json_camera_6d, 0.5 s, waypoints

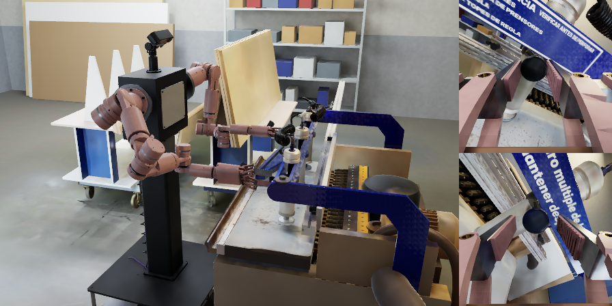R 142 91 1565, 96 10 -26, -13 -65 -75, 53. L 288 -87 2053, 96 9 -27, -25 -18 -95, 32. Camera 806, 0 -94 -34
{"right": {"position": [0.142, 0.091, 1.565], "rotation": [0.242, -0.752, 0.613, -0.132, -0.652, -0.747], "gripper": 0.053}, "left": {"position": [0.288, -0.087, 2.053], "rotation": [0.138, -0.979, 0.148, -0.246, -0.179, -0.953], "gripper": 0.032}}

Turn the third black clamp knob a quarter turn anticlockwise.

{"right": {"position": [0.143, 0.088, 1.571], "rotation": [0.239, -0.751, 0.615, -0.130, -0.653, -0.746], "gripper": 0.027}, "left": {"position": [0.288, -0.087, 2.053], "rotation": [0.138, -0.979, 0.149, -0.246, -0.180, -0.953], "gripper": 0.022}}
